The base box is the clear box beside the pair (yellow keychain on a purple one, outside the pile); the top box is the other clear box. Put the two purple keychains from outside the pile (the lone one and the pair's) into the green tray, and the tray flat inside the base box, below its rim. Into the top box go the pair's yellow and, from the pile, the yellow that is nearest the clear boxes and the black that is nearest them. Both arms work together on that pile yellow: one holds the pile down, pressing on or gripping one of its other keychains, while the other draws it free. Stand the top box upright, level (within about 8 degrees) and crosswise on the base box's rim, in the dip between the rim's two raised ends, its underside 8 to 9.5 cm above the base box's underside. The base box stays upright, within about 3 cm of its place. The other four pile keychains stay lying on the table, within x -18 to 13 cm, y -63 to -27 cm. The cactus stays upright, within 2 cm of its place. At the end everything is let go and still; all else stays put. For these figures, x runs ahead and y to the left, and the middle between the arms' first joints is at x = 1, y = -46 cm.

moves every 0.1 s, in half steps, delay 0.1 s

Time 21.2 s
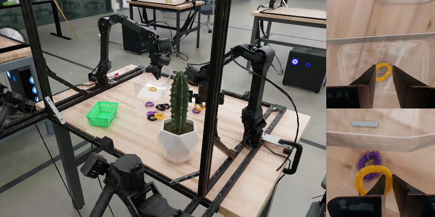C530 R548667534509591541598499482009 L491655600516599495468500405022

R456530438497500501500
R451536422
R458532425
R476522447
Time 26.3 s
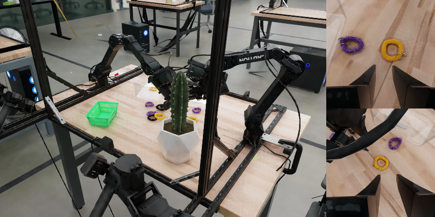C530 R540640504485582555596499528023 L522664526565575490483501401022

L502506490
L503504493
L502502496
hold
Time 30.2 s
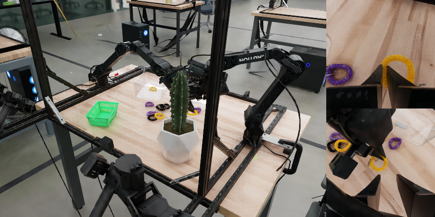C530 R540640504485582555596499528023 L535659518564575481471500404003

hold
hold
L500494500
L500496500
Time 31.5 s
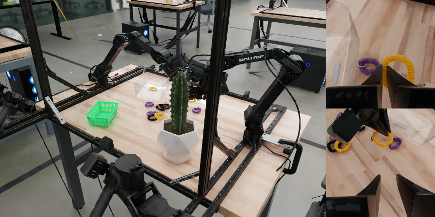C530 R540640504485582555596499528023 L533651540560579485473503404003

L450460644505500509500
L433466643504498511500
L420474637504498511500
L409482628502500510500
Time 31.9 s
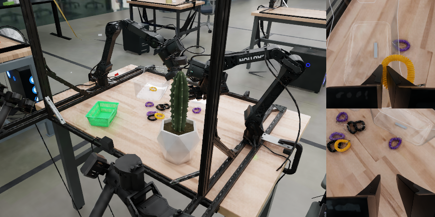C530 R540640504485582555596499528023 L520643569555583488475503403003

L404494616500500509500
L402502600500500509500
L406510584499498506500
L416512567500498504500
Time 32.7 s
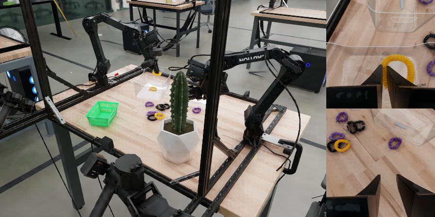C530 R540640504485582555596499528023 L490645597548587489474501403004

hold
hold
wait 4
L503512499
L510544498
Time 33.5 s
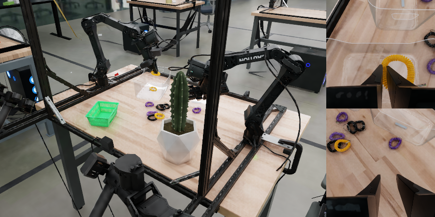C530 R540640504485582555596499528023 L490646598548587488475501403004

L512580499
L507604499
L500608500
L490592502
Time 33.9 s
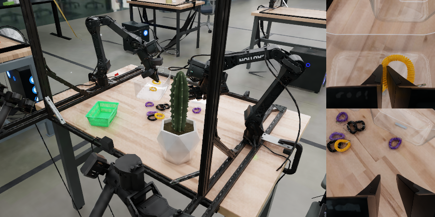C530 R540640504485582555596499528023 L491664597548587488475501403004

L490558502
L495524502
hold
hold
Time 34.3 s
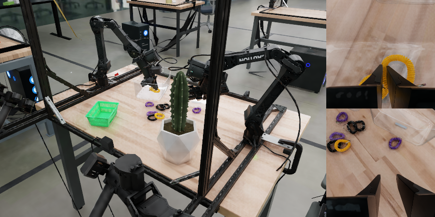C530 R540640504485582555596499528023 L489672598548587488475501403004

hold
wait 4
L501500498500500500520
L501500498500500500520
L500500500500500500514
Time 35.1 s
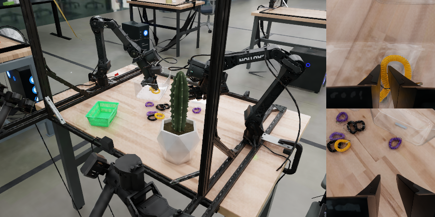C530 R540640504485582555596499528023 L489672598548587488475501403021

hold
hold
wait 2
L500454500
L500406500
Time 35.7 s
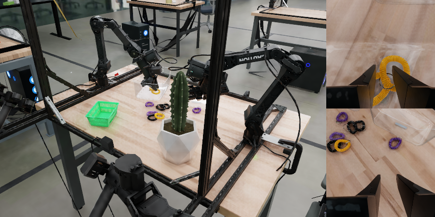C530 R540640504485582555596499528023 L490669598548587488475501403023

L502386490502510501500
L504394482504518502500
L510422469507528503500
L510450465509534504500
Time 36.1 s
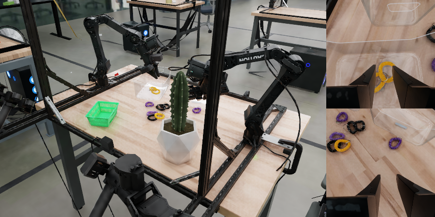C530 R540640504485582555596499528023 L491649594545588485465502406023

L512472461511538505500
L512480461511538505500
L512486461511538505500
L512488461511538505500
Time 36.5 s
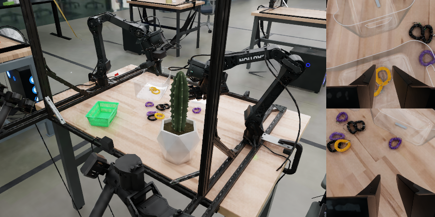C530 R540640504485582555596499528023 L493644587537591481441507419023

L512492461511538505500
L512494461511538505500
L512496461509538504500
L513498462509538504500
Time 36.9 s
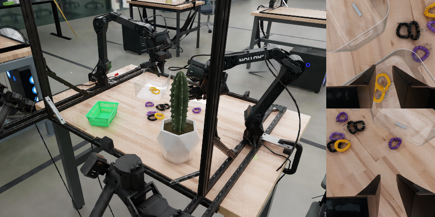C530 R540640504485582555596499528023 L496643579528593478422509438023

L513502462511538505500
L512502461511538505500
L512504461511538505500
L512508464511538505500
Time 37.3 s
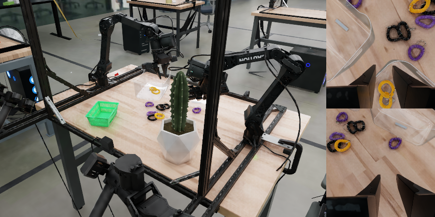C530 R540640504485582555596499528023 L499643571519596479408510462023

L511512463511538505500
L511512463511538505500
L513514462511538505500
L513516462509538504500
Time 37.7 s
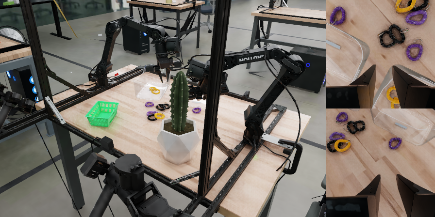C530 R540640504485582555596499528023 L501646564511598481401508485023

L512518464509536504500
L512520464511538505500
L512522464511538505500
L513522462511538505500
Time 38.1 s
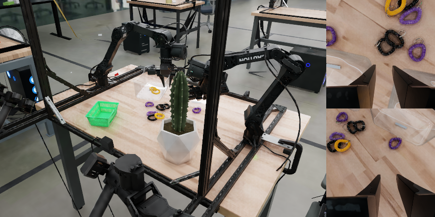C530 R540640504485582555596499528023 L503650557503599486401504511023

L511528468510532502500
L507530477507526503500
L507530481505520503500
L504516491502510501500
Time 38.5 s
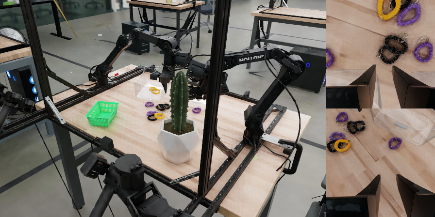C530 R540640504485582555596499528023 L506655551498600491405501532023

L502514496
L501516498
L501518498500502500500
L498516499
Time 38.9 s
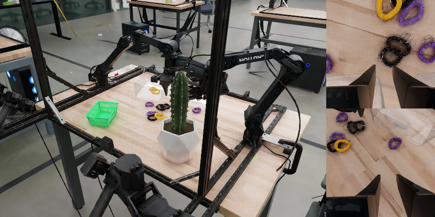C530 R540640504485582555596499528023 L506659550497600492406500535023

L501512498
L500510500
L500510500
L500512500
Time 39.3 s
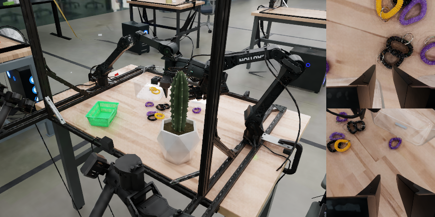C530 R540640504485582555596499528023 L506661550497600492406500535023

L501508498
L500506500
hold
hold
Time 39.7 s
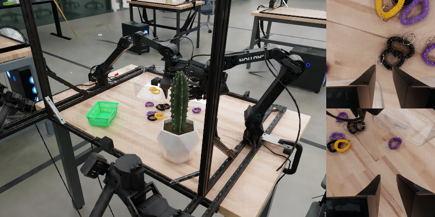C530 R540640504485582555596499528023 L506663550497600492406500535023

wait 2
L500524496502506501500
L500546491502512501500
L501554489500512500500
L502550492501510498500
L500538496
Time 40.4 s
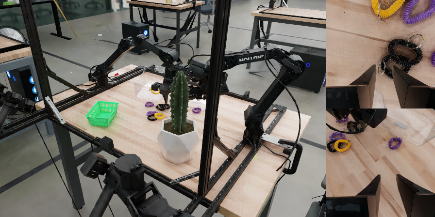C530 R540640504485582555596499528023 L506672548496600493409499542023

L501528498
L501514498
hold
L502500501500500500494
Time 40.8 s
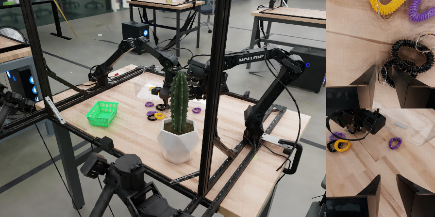C530 R540640504485582555596499528023 L506675548496600493410500543023

L500500500500500500494
L500500500500500500488
L500502500500500500490
L500500500500500500492
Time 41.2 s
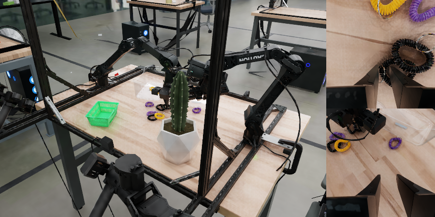C530 R540640504485582555596499528023 L506675548496600493410500543010

L498502499499500502494
L500500500500500500495
L498500499500500500495
L498490499500500500504
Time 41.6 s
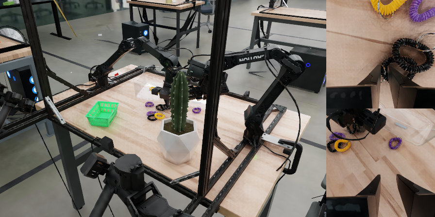C530 R540640504485582555596499528023 L506675548496600493410500543009

L499480502
L500458500
L500446500
L495434497
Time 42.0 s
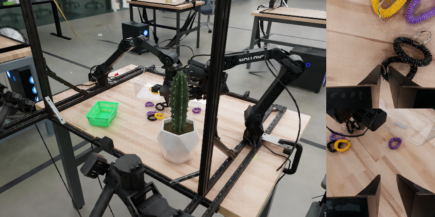C530 R540640504485582555596499528023 L506669548496600493410500543009

L488428492
L490454493
L497484496
hold
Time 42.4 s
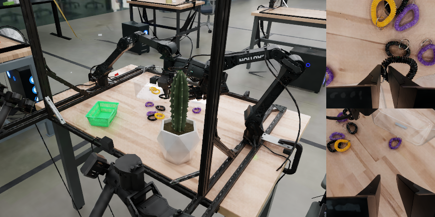C530 R540640504485582555596499528023 L504660547496600493410500543009

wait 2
L498494504500498500500
L489480515500492500500
L475460530502482501500
L461444541502476501500
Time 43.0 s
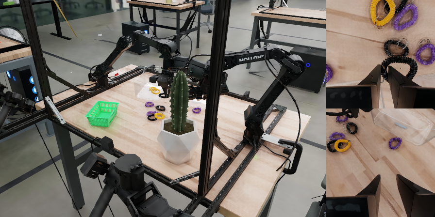C530 R540640504485582555596499528023 L502656549497600493408500538009

L446432554502470501500
L433430563502466501500
L422432572504462502500
L413438572503460504500
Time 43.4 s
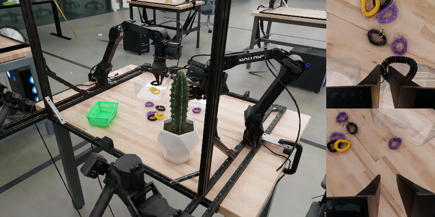C530 R540640504485582555596499528023 L490642561498600494401499516009

L408446574503458504500
L404458572504460502500
L407470567502464501500
L417482560502468501500
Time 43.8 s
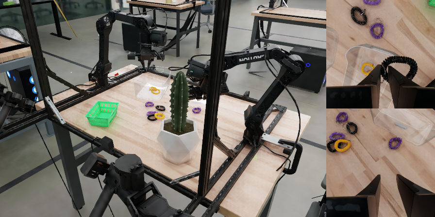C530 R540640504485582555596499528023 L471632575499600495401498488009

L429490548502472501500
L446494534500478500500
L468498521500488500500
L488500507
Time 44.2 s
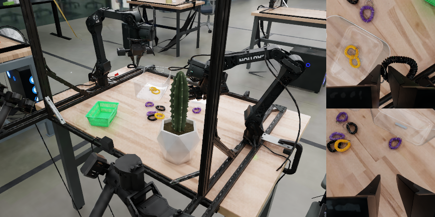C530 R540640504485582555596499528023 L460630583499600496404498473009

L496502503
hold
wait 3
L506508501500494500500
L528532506502480501500
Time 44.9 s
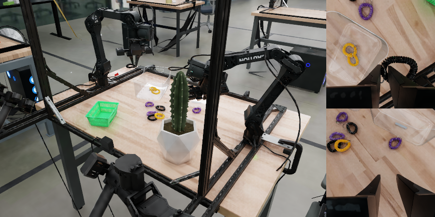C530 R540640504485582555596499528023 L460631583499600496404498473009

L550564515502464501500
L566594529504450502500
L570612539504440502500
L562622551504434502500
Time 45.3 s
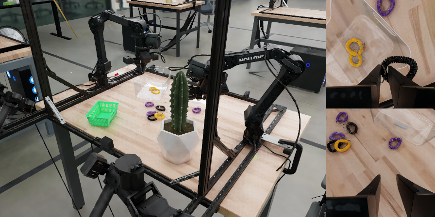C530 R540640504485582555596499528023 L471648588499600497417498444009

L549622556504436502500
L534608555504444500500
L518584546504456500500
L508552530502472501500
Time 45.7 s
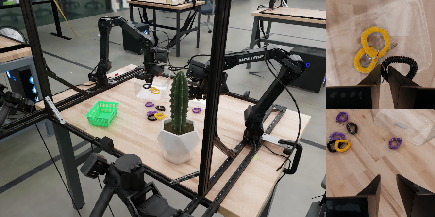C530 R540640504485582555596499528023 L479669599500600500446500416009

L503522512500488500500
L501504503
hold
hold
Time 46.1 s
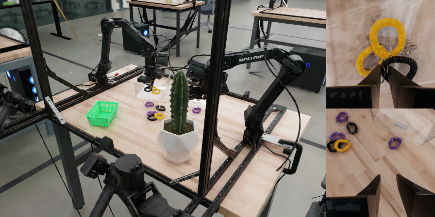C530 R540640504485582555596499528023 L479672601499600500450500413009

hold
hold
hold
hold
hold
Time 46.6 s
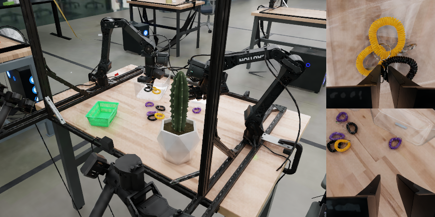C530 R540640504485582555596499528023 L479672601499600500450500413009

hold
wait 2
L498502499500500500515
L501500498500500500515
L500500500500500500511
